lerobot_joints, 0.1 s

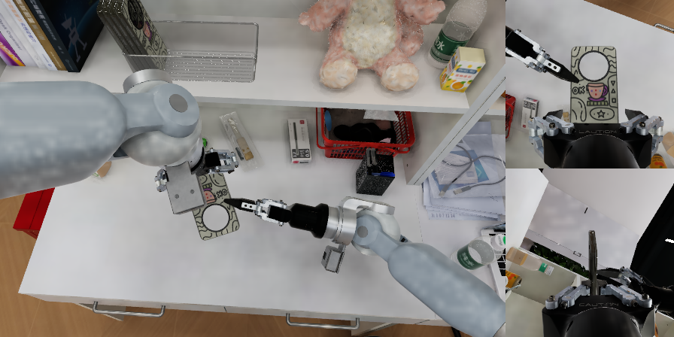R joints -18 44 -48 86 -72 21 48, 456 52 261, 9 99 12, -48 -7 88, 11. L joints -76 -70 116 -106 -24 -10 44, 483 103 289, 26 -3 -97, -36 93 -12, 101. Camera 170 -18 922, 48 4 -88, 8 -100 0
{"right_j1.pos": -18.2, "right_j2.pos": 44.0, "right_j3.pos": -48.2, "right_j4.pos": 85.9, "right_j5.pos": -71.6, "right_j6.pos": 20.5, "right_j7.pos": 47.9, "right_grip.pos": 10, "left_j1.pos": -76.0, "left_j2.pos": -70.1, "left_j3.pos": 116.2, "left_j4.pos": -106.4, "left_j5.pos": -24.4, "left_j6.pos": -10.1, "left_j7.pos": 44.2, "left_grip.pos": 99}

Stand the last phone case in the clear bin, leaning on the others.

{"right_j1.pos": -18.2, "right_j2.pos": 44.0, "right_j3.pos": -48.2, "right_j4.pos": 86.0, "right_j5.pos": -71.7, "right_j6.pos": 20.5, "right_j7.pos": 48.1, "right_grip.pos": 0, "left_j1.pos": -76.2, "left_j2.pos": -70.0, "left_j3.pos": 116.3, "left_j4.pos": -106.3, "left_j5.pos": -24.6, "left_j6.pos": -10.1, "left_j7.pos": 44.4, "left_grip.pos": 100}
